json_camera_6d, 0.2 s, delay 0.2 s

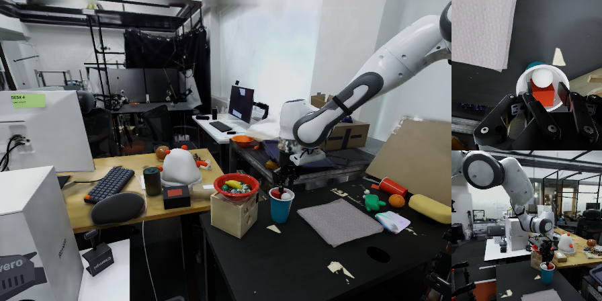R 239 152 869, 1 94 34, -88 17 -45, 46. Camera 597, 0 -94 -35
{"arm": {"position": [0.239, 0.152, 0.869], "rotation": [0.479, 0.297, -0.826, -0.878, 0.169, -0.448], "gripper": 0.046}}

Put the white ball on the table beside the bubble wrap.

{"arm": {"position": [0.238, 0.177, 0.881], "rotation": [0.511, 0.298, -0.806, -0.859, 0.172, -0.482], "gripper": 0.046}}
